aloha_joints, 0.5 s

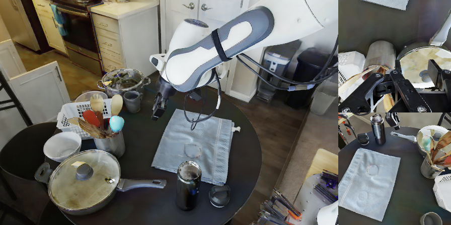R joints 6 14 4 -121 20 153 -46, 644 122 315, 29 21 -94, -63 77 -2, 44. Camera 212 541 832, 50 -57 -65, -76 -65 -1
[0.097, 0.251, 0.066, -2.104, 0.349, 2.666, -0.810, 0.50]

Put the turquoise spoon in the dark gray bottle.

[0.080, 0.451, 0.113, -1.846, 0.427, 2.672, -0.836, 0.50]
